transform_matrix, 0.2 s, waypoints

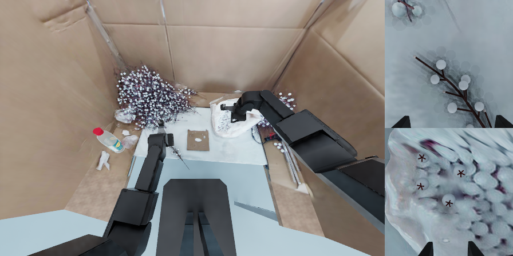R 577 -215 139, 3 10 -100, 98 -20 1, 23. L 461 180 93, 36 4 -93, 11 -99 0, 57. Base. Camera 219 28 676, 49 0 -87, 0 -100 0
right matrix: 0.200 0.980 0.027 0.577 0.975 -0.201 0.096 -0.215 0.100 0.007 -0.995 0.139; gripper: 0.023
left matrix: 0.925 0.114 0.363 0.461 0.108 -0.993 0.038 0.180 0.365 0.004 -0.931 0.093; gripper: 0.057
base: 0.000 0.000 0.000

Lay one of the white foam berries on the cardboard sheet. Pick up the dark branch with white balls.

right matrix: 0.205 0.979 0.015 0.576 0.975 -0.206 0.080 -0.218 0.081 -0.001 -0.997 0.128; gripper: 0.024
left matrix: 0.928 0.118 0.352 0.460 0.109 -0.993 0.044 0.182 0.355 -0.002 -0.935 0.082; gripper: 0.058
base: 0.000 0.000 -0.001
